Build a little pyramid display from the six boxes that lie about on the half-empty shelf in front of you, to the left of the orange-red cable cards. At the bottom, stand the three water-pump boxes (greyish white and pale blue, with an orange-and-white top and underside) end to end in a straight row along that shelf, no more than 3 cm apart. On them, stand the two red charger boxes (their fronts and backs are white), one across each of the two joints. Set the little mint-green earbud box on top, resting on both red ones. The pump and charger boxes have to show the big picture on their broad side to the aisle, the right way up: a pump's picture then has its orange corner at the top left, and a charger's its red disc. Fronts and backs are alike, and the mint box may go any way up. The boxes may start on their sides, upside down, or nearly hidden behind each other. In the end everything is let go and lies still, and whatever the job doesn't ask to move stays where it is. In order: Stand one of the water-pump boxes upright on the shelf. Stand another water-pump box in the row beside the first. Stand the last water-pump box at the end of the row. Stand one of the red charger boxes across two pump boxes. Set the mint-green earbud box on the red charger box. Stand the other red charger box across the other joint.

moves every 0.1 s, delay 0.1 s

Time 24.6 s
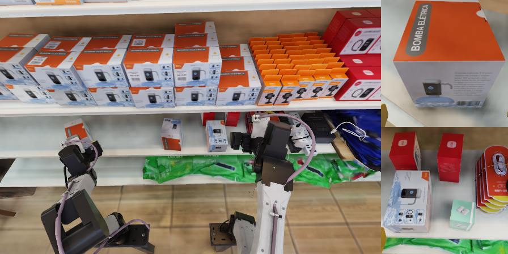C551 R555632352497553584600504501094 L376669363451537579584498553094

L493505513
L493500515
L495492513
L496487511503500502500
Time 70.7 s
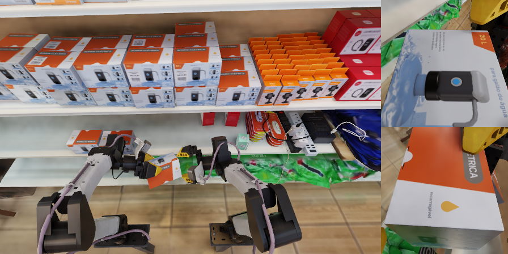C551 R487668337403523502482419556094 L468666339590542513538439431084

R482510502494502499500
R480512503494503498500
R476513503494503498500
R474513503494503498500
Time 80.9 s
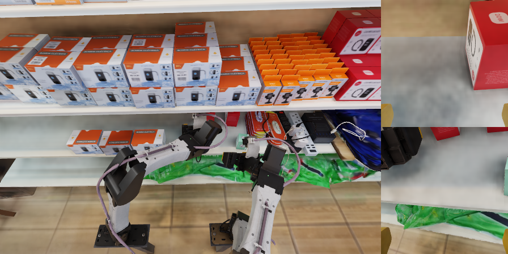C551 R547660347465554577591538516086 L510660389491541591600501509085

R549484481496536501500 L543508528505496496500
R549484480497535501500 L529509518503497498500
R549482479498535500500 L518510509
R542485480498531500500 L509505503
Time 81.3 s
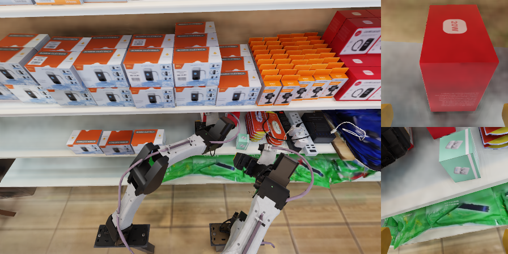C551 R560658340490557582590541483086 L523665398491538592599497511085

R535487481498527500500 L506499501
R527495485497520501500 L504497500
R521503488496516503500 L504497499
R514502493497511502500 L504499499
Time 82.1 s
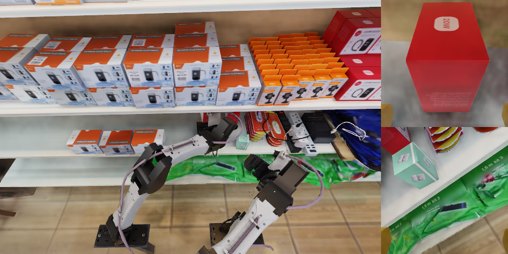C551 R570659334508561579580543459086 L525666398490537592599497512085

R508497496499506499500
R507497497499505499500
R505496498500503499500
R503495499
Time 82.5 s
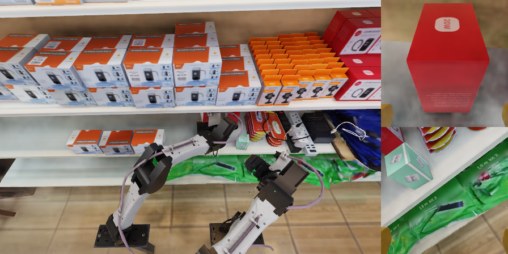C551 R571660333510562578578543455086 L525666398489537592599497513085

R502495500
R500496501
hold
hold
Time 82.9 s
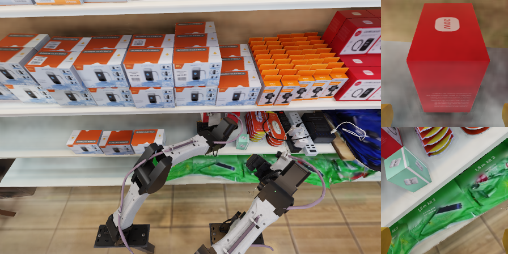C551 R572658333512562578578542454086 L525666398489537592599497513085

hold
L501502505499501501500
L501505510499502502500
L500508519499503502500
L498511525499503502500
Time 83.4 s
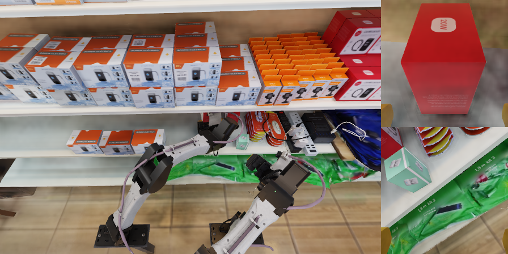C551 R572658333512562578578542454086 L526666399489537592599498512085

L495511531
L492511533
L494508527499501500500
L496505521
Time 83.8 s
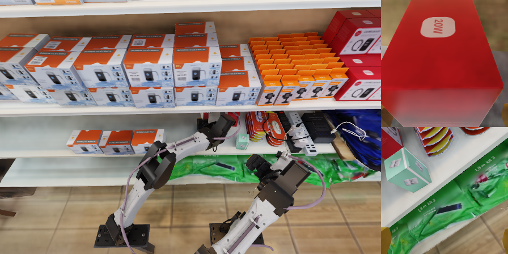C551 R572658333512562578578542454086 L525670407489537592599499512085

L498502513
L498501508
L498500506
L497501505
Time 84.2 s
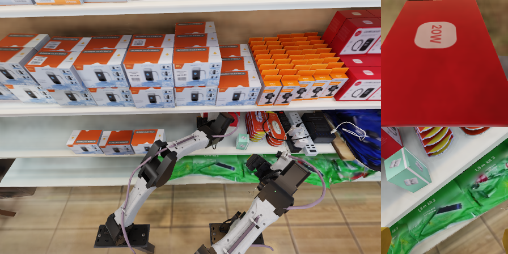C551 R572658333512562578578542454086 L525671410489537592599498512085

L497501505
L497502505
L497501505500501500460
L498501503500501500460
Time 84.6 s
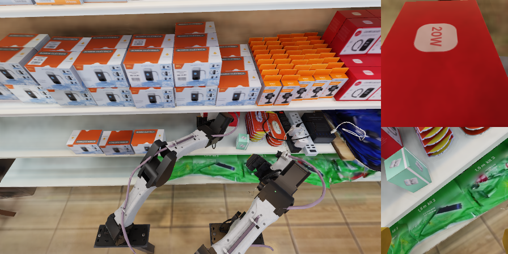C551 R572658333512562578578542454086 L524671411490537592599499511075

L500501501500500500473
L500502499500500500484
L500501499500500500485
L500502499500500500485
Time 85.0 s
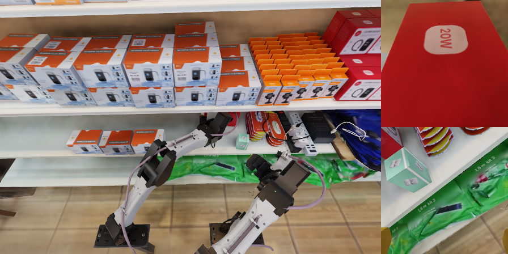C551 R572658333512562578578542454086 L524671411490537592599498511052

L500477499503501499490
L499453498505502497490
L497455493505506502490
L496457488505510507490
L494452480508517511490
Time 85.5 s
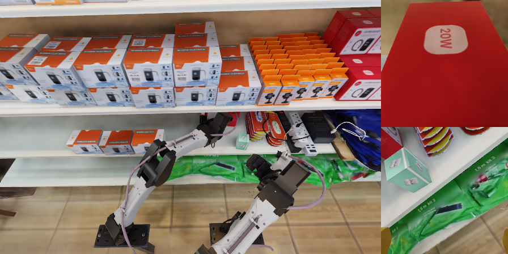C551 R572658333512562578578542454086 L525670411493537593600501507052

L493449474511522513490
L491448469514525514490
L490449467516526515490
R497494502501498502500 L489454465516527516490
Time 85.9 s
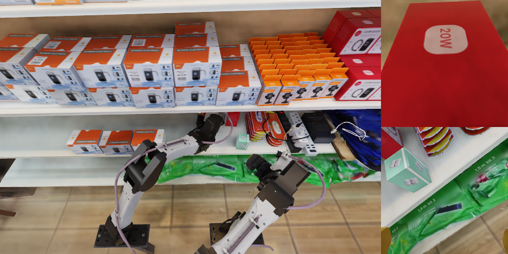C551 R572658333512562578578542454086 L523662404510526596599511487052

R493489504501496503500 L488458464517527516490
R481487506500492510500 L488461462518527515490
R472490507499489515500 L489462460519527514490
R462490509498485520500 L490464458520527513490
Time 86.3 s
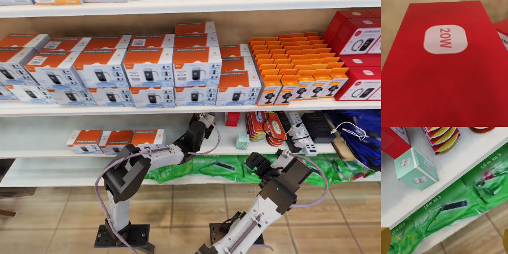C551 R569655333505563578577547457086 L517654394531513594590528466052

R457489509498483523500 L490465457522527513490
R455486508497483524500 L490467455522528512490
R454485507497483525500 L490470453523528512490
R455483506497483525500 L490471450523528512490
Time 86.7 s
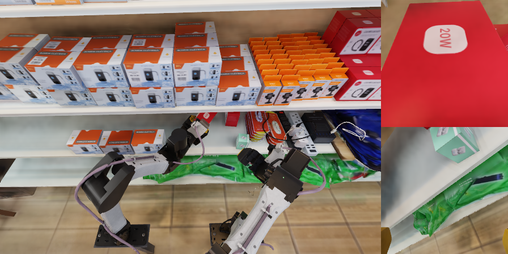C551 R556652335477565572570563466086 L512649382553502585575546452052

R455483505497483525500 L490473448524528511490
R456482504497483526500 L490475447525528511490
R456481503497483526500 L489477446525528510490
R456479502497482526500 L489481444525527510490
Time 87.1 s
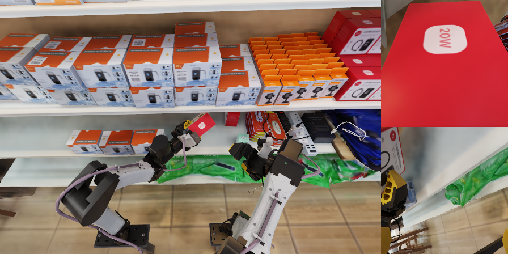C551 R542648337448560561557578472086 L506645370572493569556564448052

R456478502497482526500 L488482442525527510490
R458477501497483527500 L487484442525527510490
R459476500496483527500 L486486442525527510490
R460476499495484527500 L486488443525527509490
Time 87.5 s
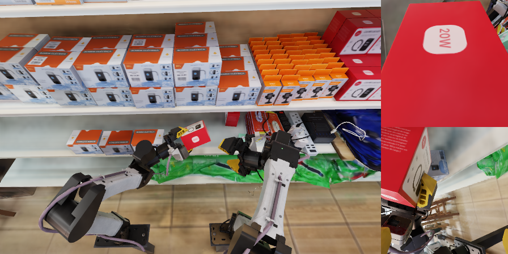C551 R529643338424546545539589475086 L500643356587488548537580452052

R462476499495484526500 L486491443524526508490
R467478498496486522500 L487493450521522507490
R472481499496488519500 L487495457517518506490
R479489496497492514500 L492495473511512504490
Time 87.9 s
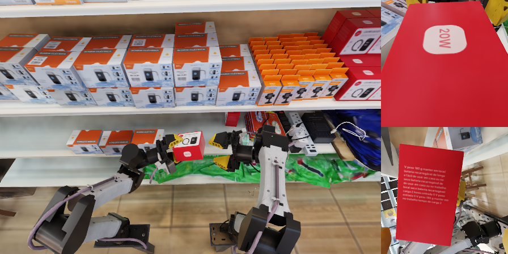C551 R518638338409529529522594474086 L495641344596487525521591464052

R485496494496494510500 L495497486506507503490
R491499494496497507500 L498498493503504501490
R494502496497498505500 L498496495502502500490
R495503496498498504500 L499495496
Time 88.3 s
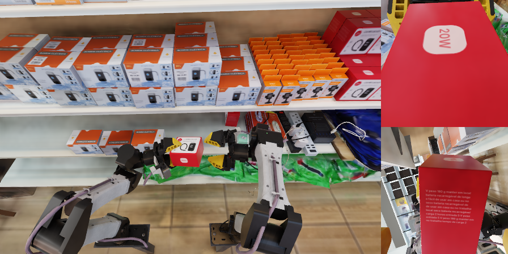C551 R515636337405523523516595472086 L493641340598489517516593468052

R495503496497498503500 L499496497
R496504496498498503500 L499496497
R496504497498498503500 L499496498
R497504497 L499496498
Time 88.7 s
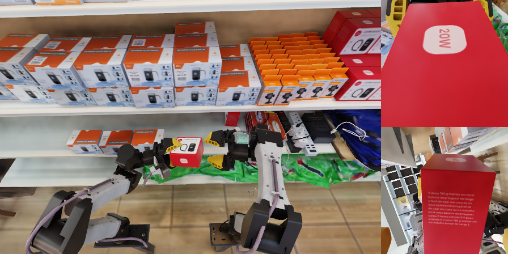C551 R514636337405521522514595472086 L493641340598489516516594468052

R498503498 L499496498
R499501499 L499496498
L499496498
L499497499
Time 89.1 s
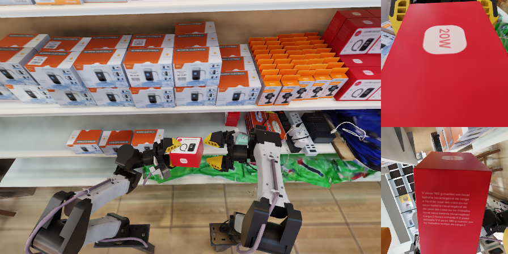C551 R514636337404520521513595471086 L493641339598489516516594469052

hold
hold
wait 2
R498502501497501499500
R497503503494501499500
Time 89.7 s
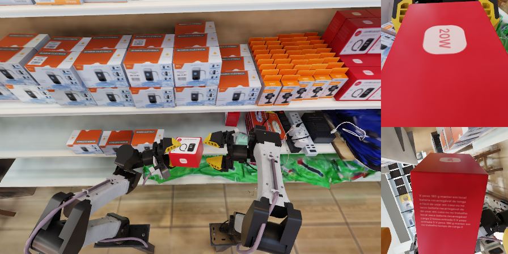C551 R513637337404520521513595472086 L493640339598488516516594469052

R494502503491501499500
R493501502491501499500
R492502501492501499500
R492502500493501499500
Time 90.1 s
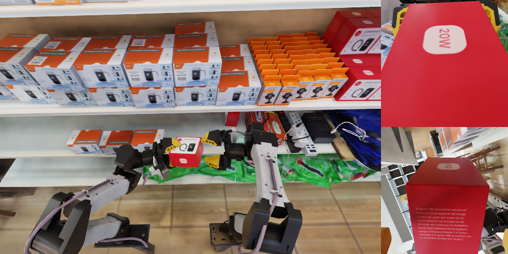C551 R511638339404520519513594469086 L493640339598488516516594469052

R491502499494502499500
R491502499494502499500
R491502499493503498500
R491503500493503498500
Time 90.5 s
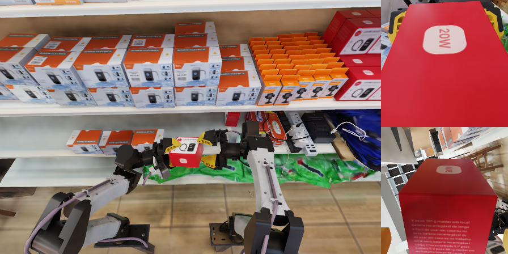C551 R508638339404520518514594469086 L493640339598488516516594469052

R491504501493503498500
R491504502493504498500
R490504503495504498500
R490504502495504498500
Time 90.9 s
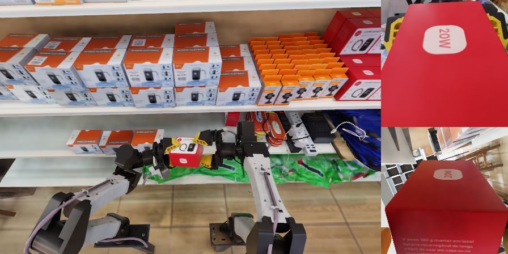C551 R504639340404521518514594470086 L493640339598488516516594469052

R491502501496503499500
R494501502498502499500
R497500502499503499500
R500500502500503498500
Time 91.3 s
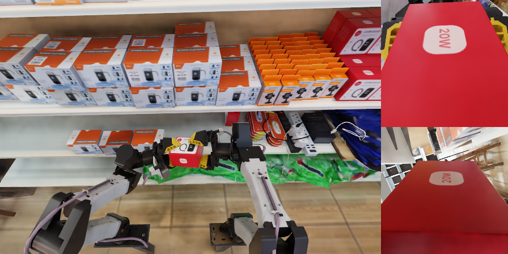C551 R500640340404520517514594469086 L493640339598488516516594469052

R501500502500503498500
R502499502500503498500
R502498502500503498500
R502498502501503498500
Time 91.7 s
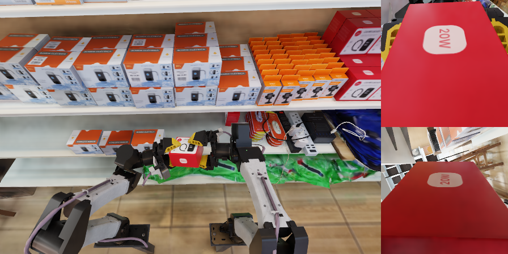C551 R500640340404521517515594468086 L493640339598488516516594469052

R501498502501502499460
R500498501501502499460
R500498501500501500473
R501501501499501500485
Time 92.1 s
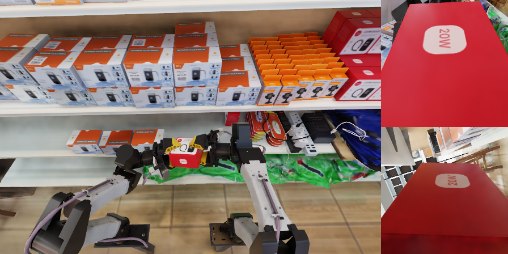C551 R500640340404521519515594469053 L493640339598489515516594468052

R501501502499501500486 L500499502501499500534
R501501502499501500487 L500499502501499500534
R500500501500500500487 L500500501501499500521
hold
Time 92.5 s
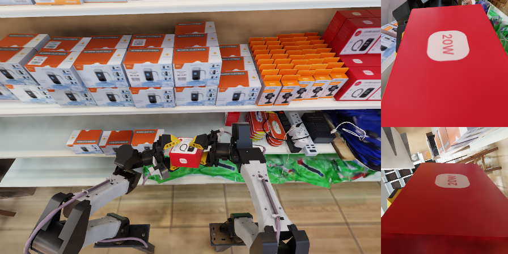C551 R501640340405523520515593467052 L493640339598488515516594469084

L493501494499502501500
R500498499 L485503487498505501500
L472507483496506501500
R500498499 L463516481492506502500
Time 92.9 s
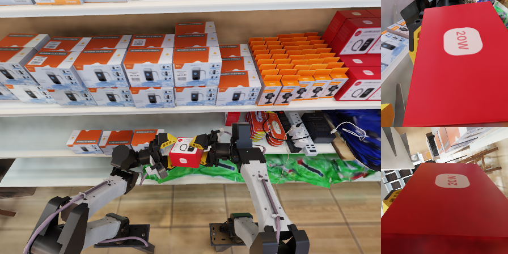C551 R501640340405522520515593468052 L489638339598487516517595473084

R501501506502500500490 L463517487489502501500
R503502511504501500490 L468515491487499500500
R505502520511503500490 L474512493481495498489
R506503525518505500490 L474507496477490495489
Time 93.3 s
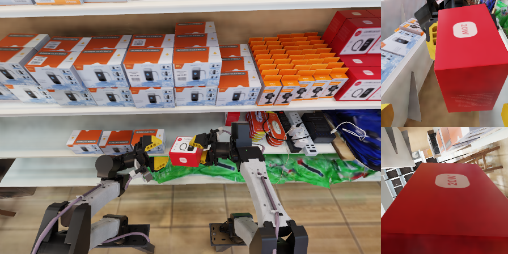C551 R500640342404521519515595472052 L476637337597485521520595475082

R502508530521506498490 L471500495477485491494
R497514532520507497490 L468498498476481488500
R486515534521508497490 L466489503478478486500
R475514532521507497490 L465479506481477485500
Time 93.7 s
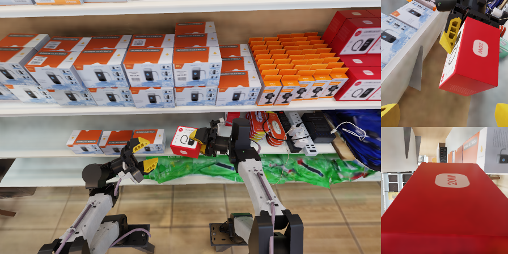C551 R500640353405513529515599504052 L466634336590484540532587463074

R464511529521506499490 L464477510483476483500
R460509529522507500490 L464473512485476482500
R454498530524507502490 L464473514485475481500
R451487533527507503490 L464472514485475480500
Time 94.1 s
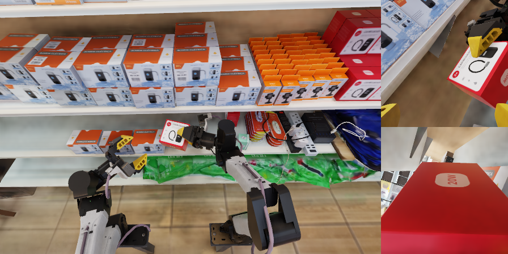C551 R487641361405503531515592536052 L456626337573481565554574460074

R448483533530506504490 L463470513487475480500
R446477533533506505490 L462470513487474480500
R444477530533505505490 L460475515485474480500
R441479529532504505490 L459478517483474480500
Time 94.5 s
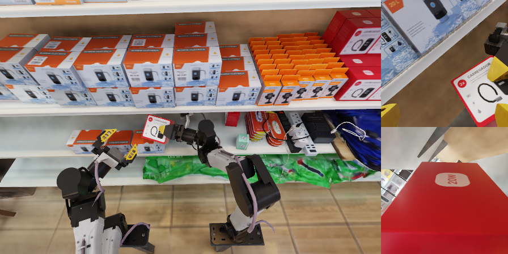C551 R466640369404488527509574566052 L444616341547483587579552467074

R438479525532503504490 L458478515484473480500
R436480521532503504490 L458478513485473480500
R437482514532503503490 L458478510485473480500
R438485509532502503490 L459478507486473480500
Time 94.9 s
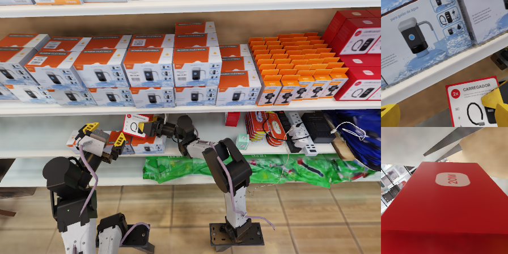C551 R444638374404480517505551586052 L433608344520494598594531483074

R443488505530502500490 L460479506486473480500
R446490502528502497490 L461481505487474480500
R450491499527502494490 L463482505487475481500
R452490496527502494490 L465483505487475481500
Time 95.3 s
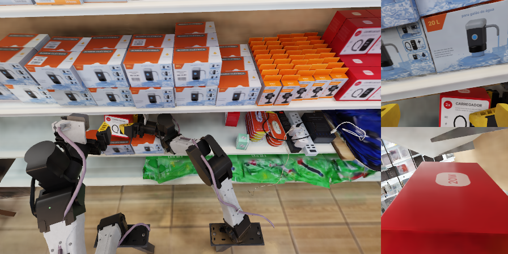C551 R427640374402482509503531595052 L422600344496507600599514503074

R455489494526501495490 L472486505489479484500
R456489493524500496490 L477488505491482487500
R462490495521499496490 L485499505492488490500
R468491497519499495490 L492507506493493493500
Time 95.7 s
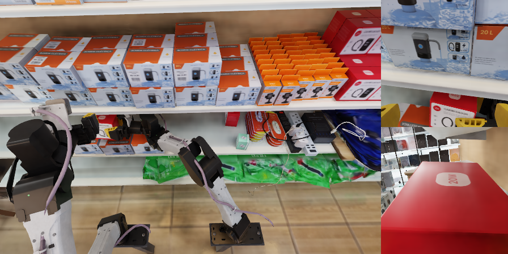C551 R412641371400492501500512599052 L414594344477521595597501524074

R479496498513499495490 L497511506494497495500
R487500498507500496490 L500509506496500496500
R493498499504501499490 L501506505497501497500
R494495500503501501490 L502506505497501498500
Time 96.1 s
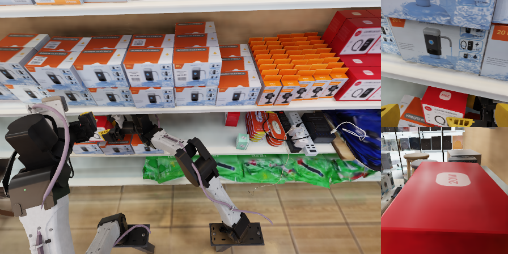C551 R406644370400501499499504600052 L412595344473525593596499528074

R495492500503501502490 L502506505498501498500
R495491500502501502490 L502507506497501498500
R495491500 L502507505497501498500
R495491500 L501505504
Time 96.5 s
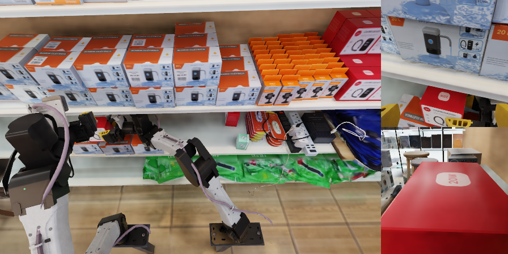C551 R405645370400501499499502600052 L412596345473526593596498528074

R496492501 L501501502
R498494501
R499497502 L501499499
R500499503
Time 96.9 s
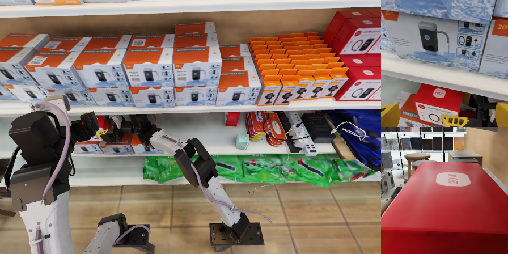C551 R404643370400500498498501600052 L413597346474528592596498528074

R500499502 L500498499
hold
hold
hold
